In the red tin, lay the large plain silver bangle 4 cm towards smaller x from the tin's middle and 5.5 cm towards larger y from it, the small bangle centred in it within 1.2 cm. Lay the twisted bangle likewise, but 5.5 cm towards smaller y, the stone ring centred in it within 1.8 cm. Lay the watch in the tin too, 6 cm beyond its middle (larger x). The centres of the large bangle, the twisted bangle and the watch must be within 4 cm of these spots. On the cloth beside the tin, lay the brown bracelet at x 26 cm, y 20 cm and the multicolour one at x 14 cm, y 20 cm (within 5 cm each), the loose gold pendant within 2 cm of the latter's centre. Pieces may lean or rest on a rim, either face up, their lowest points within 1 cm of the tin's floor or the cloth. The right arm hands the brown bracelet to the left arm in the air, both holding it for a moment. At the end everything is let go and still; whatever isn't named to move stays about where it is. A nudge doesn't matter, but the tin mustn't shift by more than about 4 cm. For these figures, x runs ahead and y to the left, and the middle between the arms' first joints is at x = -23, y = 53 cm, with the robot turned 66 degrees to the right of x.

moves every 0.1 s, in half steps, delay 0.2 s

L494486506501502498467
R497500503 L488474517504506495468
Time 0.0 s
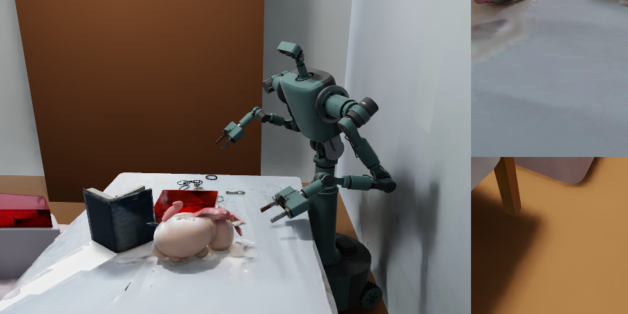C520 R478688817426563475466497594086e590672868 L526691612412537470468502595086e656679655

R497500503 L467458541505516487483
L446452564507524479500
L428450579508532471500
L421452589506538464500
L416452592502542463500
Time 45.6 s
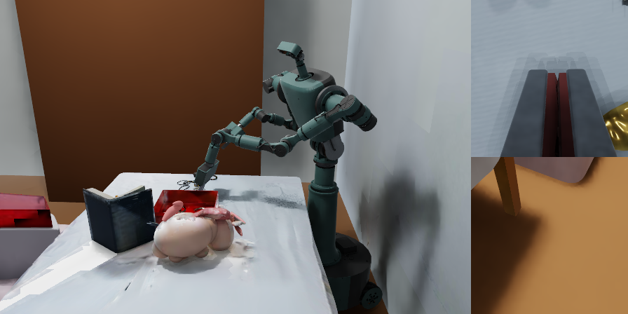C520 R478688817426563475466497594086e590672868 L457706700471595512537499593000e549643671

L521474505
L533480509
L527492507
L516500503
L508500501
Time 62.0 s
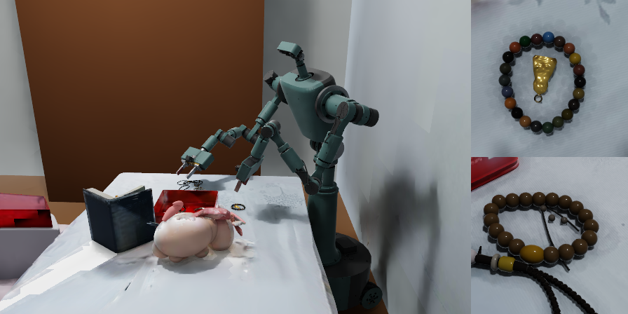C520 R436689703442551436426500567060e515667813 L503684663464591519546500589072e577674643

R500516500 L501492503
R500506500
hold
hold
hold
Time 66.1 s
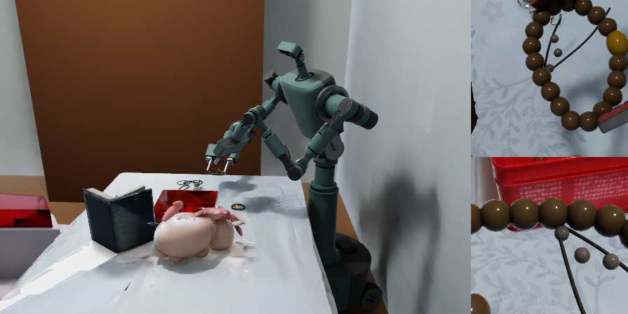C520 R478681698476545414404500527070e508666830 L481665691457580543570499572048e561661651

R506506500e487490506
hold
hold
hold
hold
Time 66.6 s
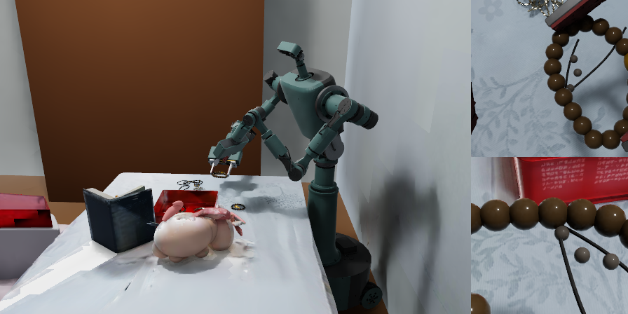C520 R480684698477546414403499526070e507666831 L481666691457580543570499572048e562662651

L497512501499500502484
L492524504499500502484
L486548510500500500494
L481566512
L483562511
L486552510
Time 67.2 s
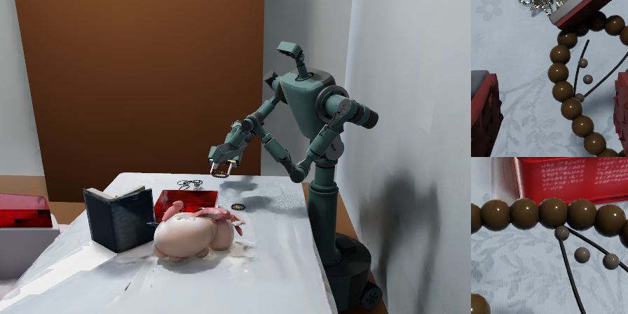C520 R480684698477546414403499526070e507666831 L477676693456579543570500571032e564665651

L489536507
L492526504
L495516502
L497508501
hold
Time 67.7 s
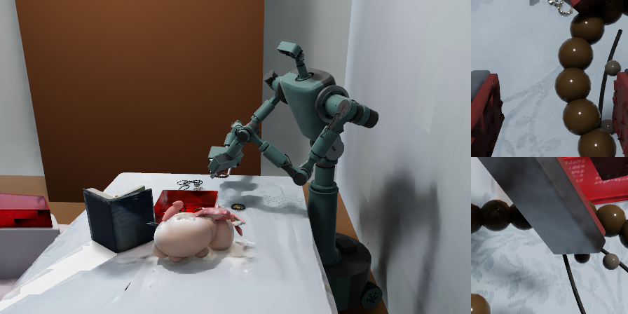C520 R480684698477546414403499526070e507666831 L475685695457579543570500572032e567667652

hold
hold
hold
L500502500500500500468
L500502500500500500468
L500500500500500500484
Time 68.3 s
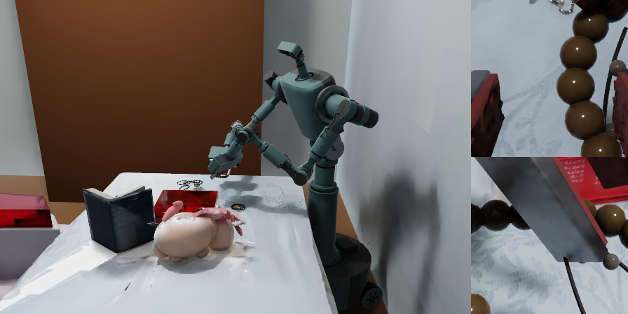C520 R480684698477546414403499526070e507666831 L474685695457579543570500572016e567667652

L500500500500500500490
L500500500500500500490
L500500500500500500490
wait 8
R500500500500500500516
R500500500500500500516
R500500500500500500511
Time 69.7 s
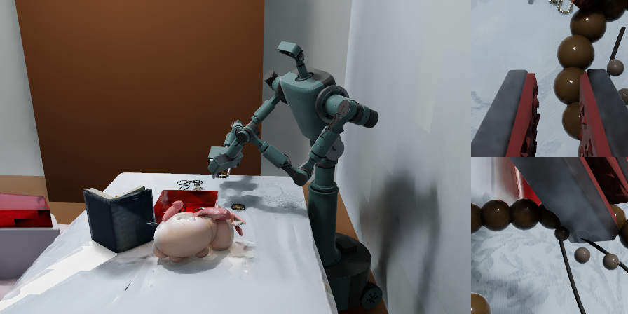C520 R480684698477546414403499526074e507666831 L475685695457579543570500571011e567667652

hold
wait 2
R501500504
R500498506
R502494511 L503488491500498500490
R505492516 L507474479500494500490
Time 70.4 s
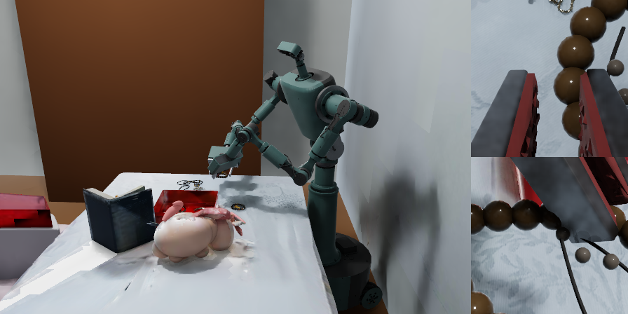C520 R480683699477546414403499525086e507666833 L475685695457579543570500571011e567668651

R509492524e493496525 L517478444500486500490
R510490531e495496532 L528488412500480500490
R513490542500506500500 L535506392500470500490
R517488550501510498500 L537516380500462500490
R520490558501512498500 L540524378499458497490
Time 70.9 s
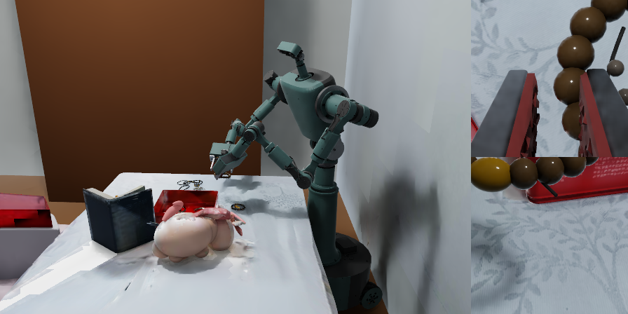C520 R483680706476546415404499527086e509667839 L480682677450579535558500582011e573671647

R523490563500514500500 L542528379498456499490
R527490569500514500500 L541534381500458500490
R530492572500516500500 L540540383501458498490
R532496574500516500500 L537546386500462500490
R532496574500512500500 L536550388500466500490
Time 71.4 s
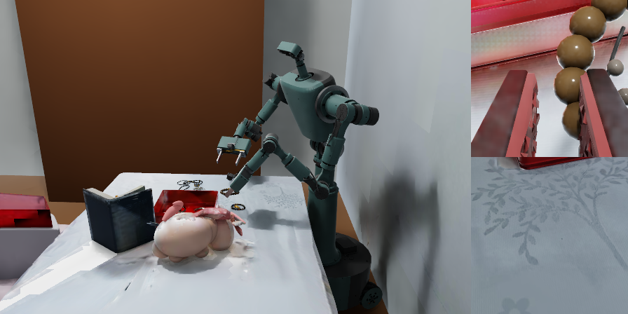C520 R490677723465546419408500539086e520673850 L491690644441580512520500598011e589679642

R529496569500510500500 L530552413501476498490
R529498563501508498500 L522552442500484500490
R523500550501506498500 L512546472500492500490
R519500543 L504538493
R515500530500504500500 L500524500
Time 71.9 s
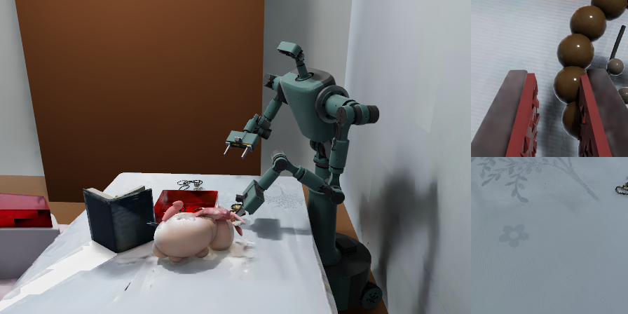C520 R498676741458546422412500547086e532676862 L497703624439580500499499600011e601683641

R508500520e525502515 L500516500
R503500510 L500508500
hold
hold
hold
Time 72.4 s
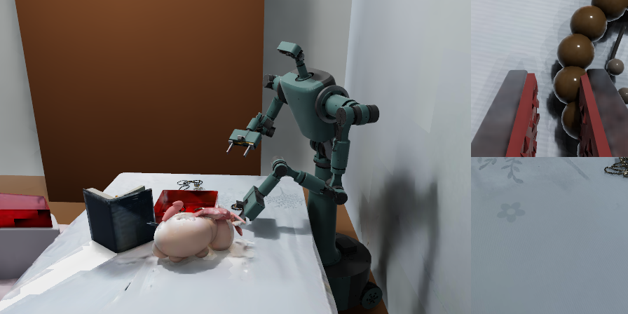C520 R500676746457547423413500549086e537675867 L497706624439580500499499600011e603684641

L500498500500500500520
L500494500500500500520
L500484500500500500510
L500476500
L506448500501500498500
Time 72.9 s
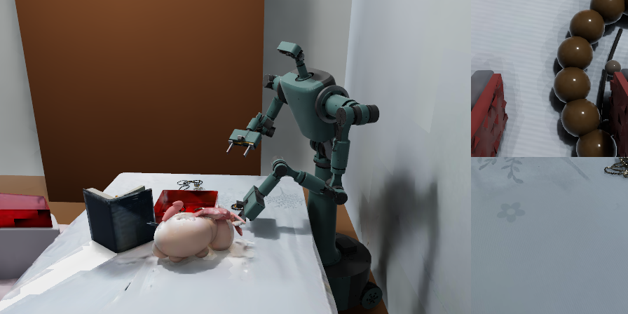C520 R500676746457547423413500549086e537675867 L497706623440580500499499600030e602683641

L515424501499500496500
L538414500499500491500
L561410500501500485500
L561426500500500487500
L553442499499500491500
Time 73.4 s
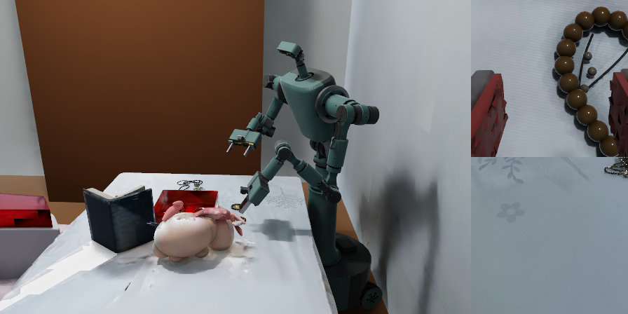C520 R500676746457547423413500549086e537675867 L506687623446584500499499600030e594680638

L538464500
L523476500
L513490500
hold
hold
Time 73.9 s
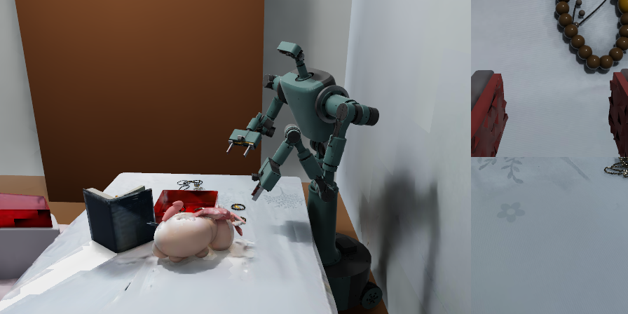C520 R500676746457547423413500549086e537675867 L515677623449586500500500600030e589678635

hold
hold
hold
hold
hold
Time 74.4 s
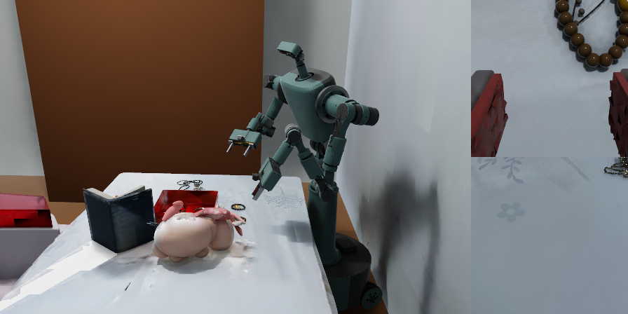C520 R500676746457547423413500549086e538675867 L515677623449586500499500600030e589678635

hold
hold
hold
hold
hold
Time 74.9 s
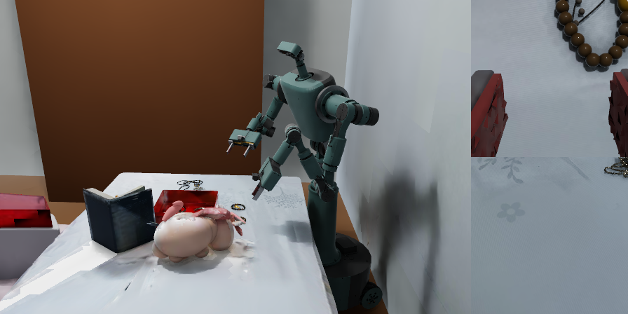C520 R500676746457547423413500549086e538675867 L515677623449586500499500600030e589678635

hold
hold
hold
hold
hold
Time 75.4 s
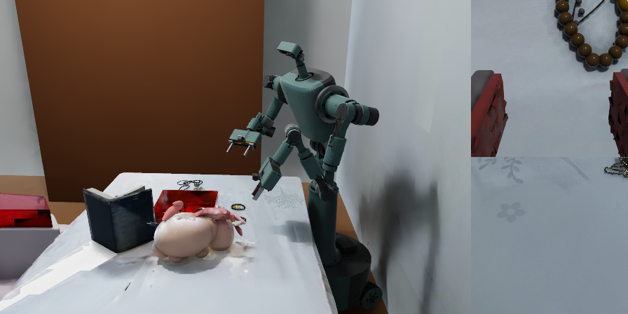C520 R500676746457547423413500549086e538675867 L515677623449586500499500600030e589678635

done
